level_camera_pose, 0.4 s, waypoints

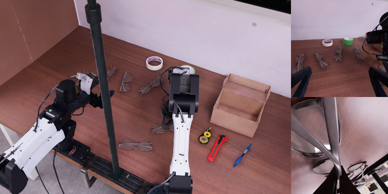R 81 989 781, -32 86 -40, 12 -39 -91, 6. L -173 834 864, 69 14 71, 72 -7 -69, 94. Camera 1021, 0 72 70, 100 0 0
R520747445468586460512461409006 L457708466569514571572493431094

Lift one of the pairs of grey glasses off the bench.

R521734448470590467517471406000 L458707464572517567569493428094
